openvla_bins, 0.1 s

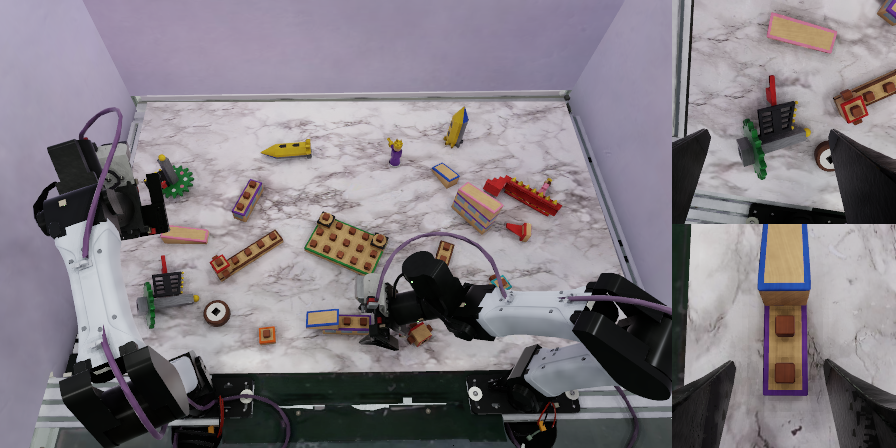R 53 194 932, -86 26 44, 0 -86 51, 65. L -355 6 854, -11 -7 99, 98 -17 10, 86. Camera 944, 0 -50 -87

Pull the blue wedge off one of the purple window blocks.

127 129 130 128 128 128 193 128 128 128 128 128 128 255
